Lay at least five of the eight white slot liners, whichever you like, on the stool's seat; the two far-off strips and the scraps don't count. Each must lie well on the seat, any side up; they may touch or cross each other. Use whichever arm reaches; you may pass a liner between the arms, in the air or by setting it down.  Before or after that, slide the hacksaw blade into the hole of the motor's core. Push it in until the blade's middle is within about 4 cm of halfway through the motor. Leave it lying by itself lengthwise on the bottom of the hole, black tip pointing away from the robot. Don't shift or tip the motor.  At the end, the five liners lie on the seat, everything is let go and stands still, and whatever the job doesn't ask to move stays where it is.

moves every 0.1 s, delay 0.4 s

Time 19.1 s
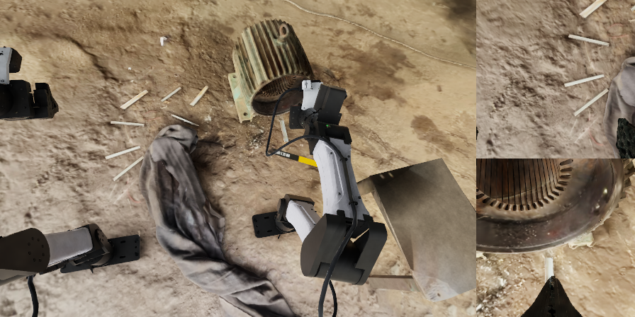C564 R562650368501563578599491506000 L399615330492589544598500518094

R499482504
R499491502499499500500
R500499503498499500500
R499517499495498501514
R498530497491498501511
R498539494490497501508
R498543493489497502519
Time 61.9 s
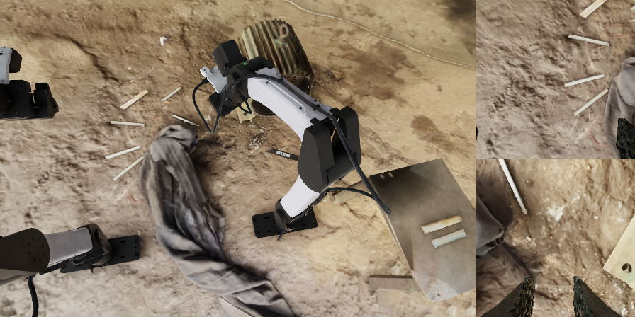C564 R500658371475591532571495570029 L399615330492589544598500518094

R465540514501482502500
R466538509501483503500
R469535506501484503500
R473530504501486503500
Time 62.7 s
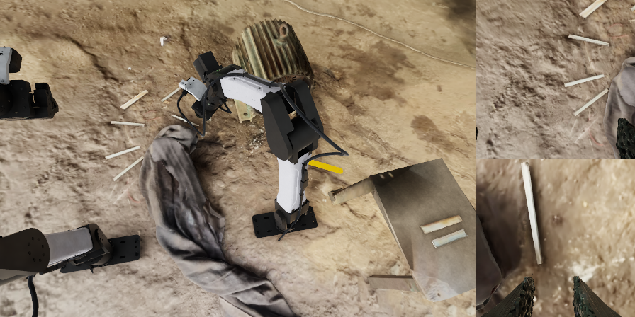C564 R484679378466591521550499587029 L399615330492589544598500518094

R486521500500493500500
R488519500500494500500
R489517500500495500500
R489517500500495500500
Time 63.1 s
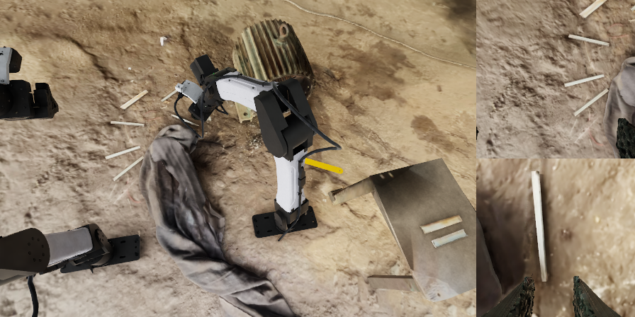C564 R480682378463591520545499589029 L399615330492589544598500518094

R489518499500494500500
R489519499500494500500
R490517499500495500500
R492515500501496500500
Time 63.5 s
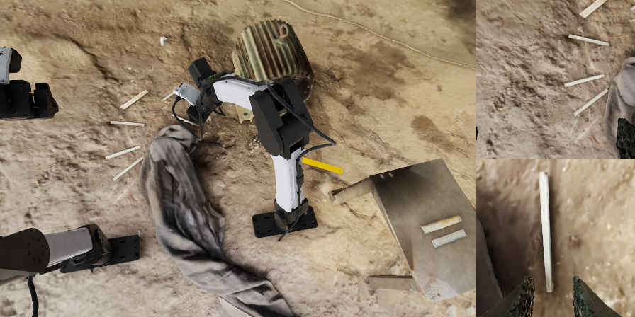C564 R478684378462591518542499591029 L399615330492589544598500518094

R493513500501496499500
R494513500500496499500
R496513500500496499500
R496514500500497499500
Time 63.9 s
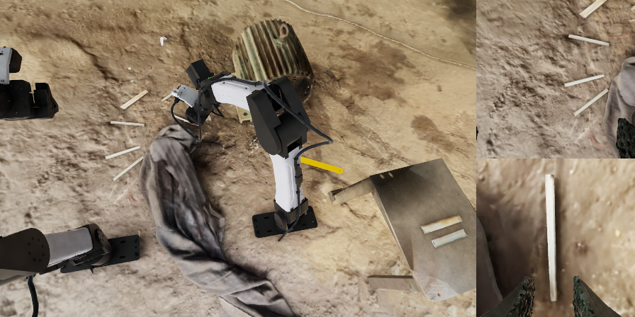C564 R477686377461591517541500591029 L399615330492589544598500518094

R497512500
R497507500
R498502500
hold
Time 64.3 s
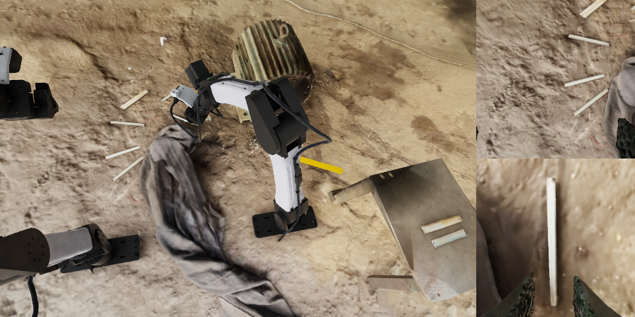C564 R476686378461590518540499592029 L399615330492589544598500518094

hold
hold
hold
R502503499
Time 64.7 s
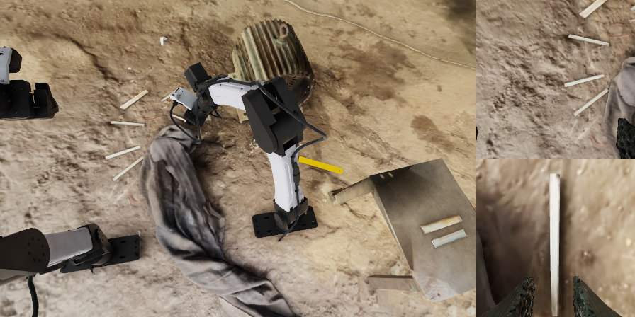C564 R475689377461591517538499593029 L399615330492589544598500518094

R504506498500499500500
R505509497
R506512496
R508515494
R509517494497500498500
R508519494497500498500
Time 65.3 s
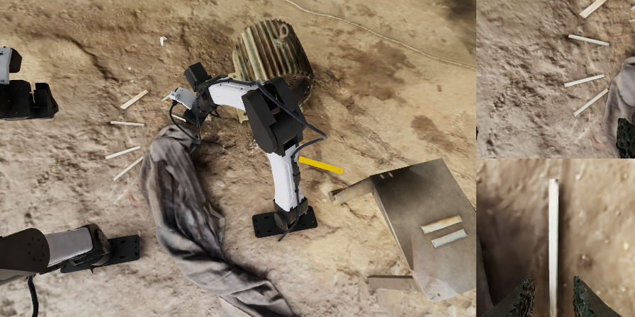C564 R474689378460590518537498593029 L399615330492589544598500518094

R508517494497501498500
R509515494497501498500
R509512494498501498500
R509511495498501498500
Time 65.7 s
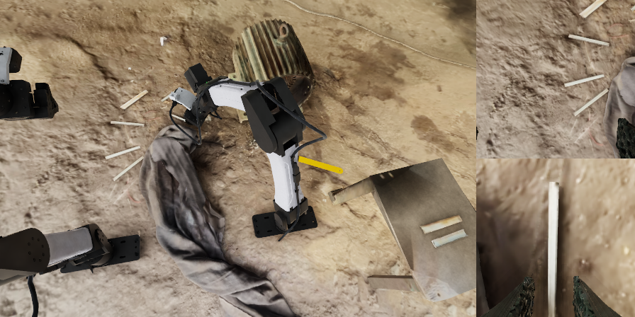C564 R474690378459589518536498593029 L399615330492589544598500518094

R509511494497501498500
R509510494497501497500
R508509494497501498500
R505506496
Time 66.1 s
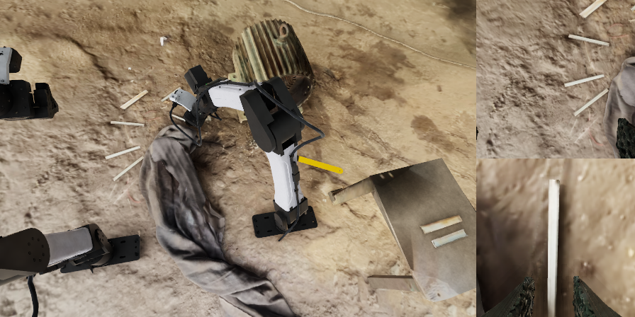C564 R474691378459589518536498593029 L399615330492589544598500518094

R504504497
R504504497
R504504497499500498471
R504504497499500498471
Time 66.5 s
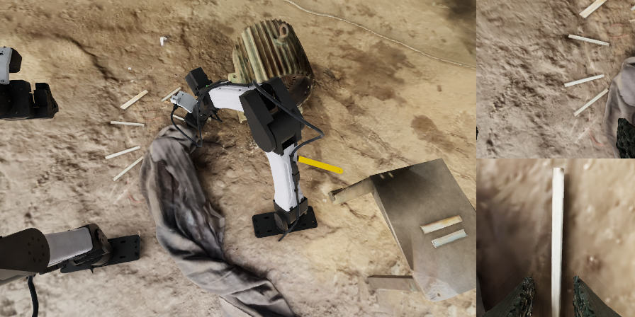C564 R475693377460590517536498593029 L399615330492589544598500518094

R505504498499501498489
R505504499
R505504498
R505504498
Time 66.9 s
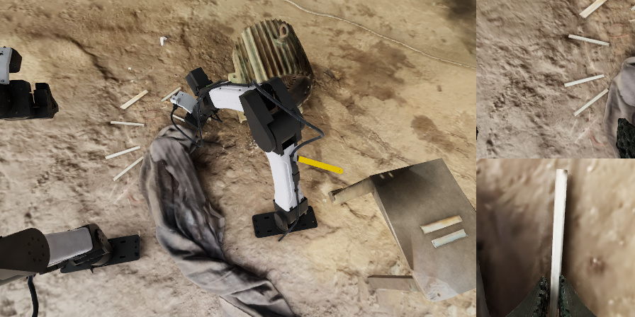C564 R474693377459590516536500593008 L399615330492589544598500518094

R505495499
R505485499
R505472498
R504457500
R504458500
R502460502
R500464506504501501496
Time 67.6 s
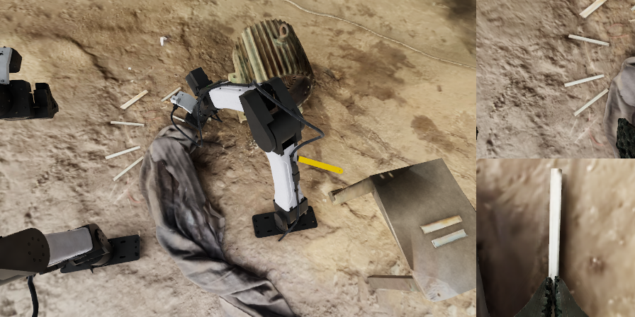C564 R474693377459590516536500593005 L399615330492589544598500518094

R498466509505501502496
R496466511506501503496
R495465512507501503496
R495468512507501503496
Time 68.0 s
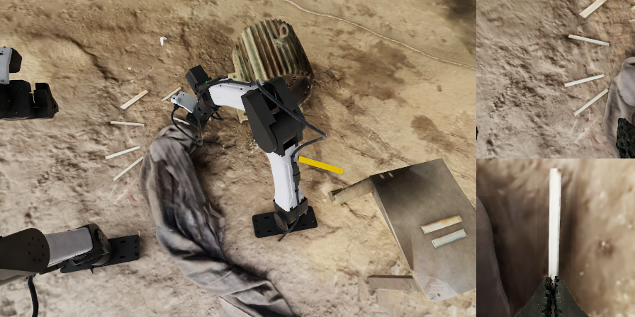C564 R477691374463592511536504593005 L399615330492589544598500518094

R498478508505501502496
R501493503
R503504499
R503506499
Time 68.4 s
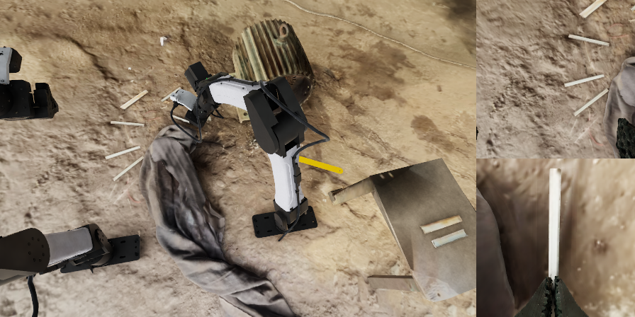C564 R476686375462591513536502593005 L399615330492589544598500518094

R501506499
R501506499
R501505499
R501505499
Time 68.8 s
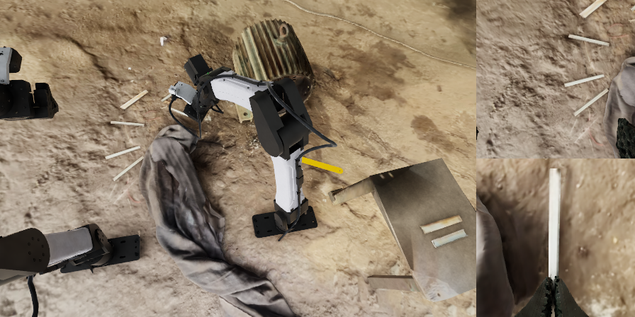C564 R475681377460590517536499593005 L399615330492589544598500518094

R500505499
R500505499
R500505499
R500505499
R500505499
R500505499
R500505499
R500505499
R500505499
R500504499
R500503499
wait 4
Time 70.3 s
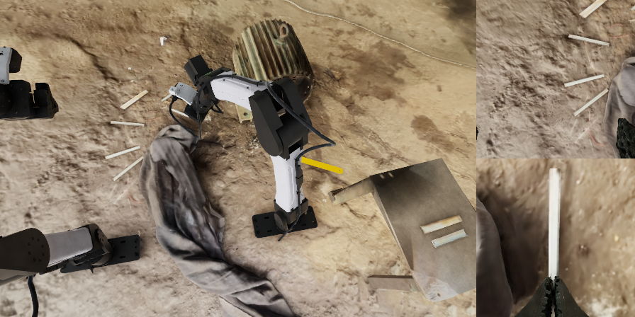C564 R476682377461591516536499593005 L399615330492589544598500518094

hold
R513487494499503501496
R527475487498507501496
R543459479497512502496
R549437477498515505496
R550430477500516506496
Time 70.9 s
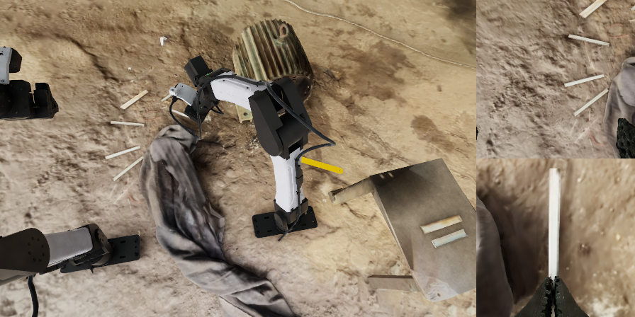C564 R476683376461591516536499593005 L399615330492589544598500518094

R550437475498515506496
R553450472496515505496
R555457470494516505496
R556457470495516505496
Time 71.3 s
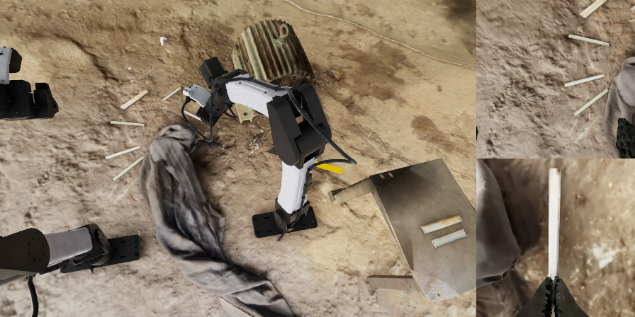C564 R487678371463592516545502589005 L399615330492589544598500518094

R555455470497516506496
R549460471498515506496
R543466471498513505496
R537472472497512505496
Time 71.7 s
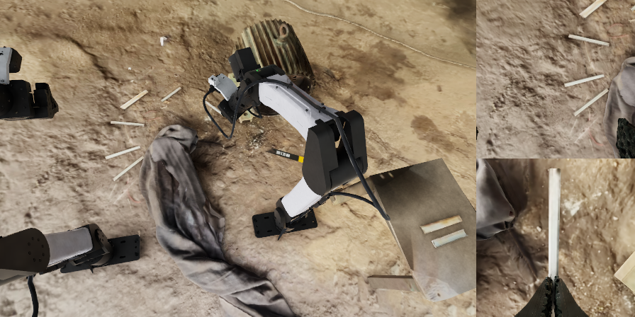C564 R506660366462589525562504579005 L399615330492589544598500518094

R536474472498512505496
R536474472499512505496
R535473471500512505496
R534475471501513504496
